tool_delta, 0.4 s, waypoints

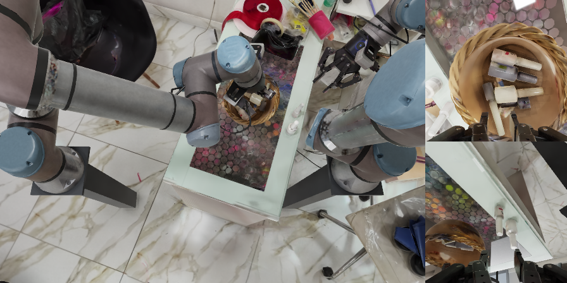R 337 743 440, -56 72 -41, 59 1 -81, 37. L 155 784 442, 34 91 22, -72 10 68, 30. Camera 897, 1 95 33, 100 -1 0

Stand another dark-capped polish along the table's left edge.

R500500500500500500499 L517499490494549531499
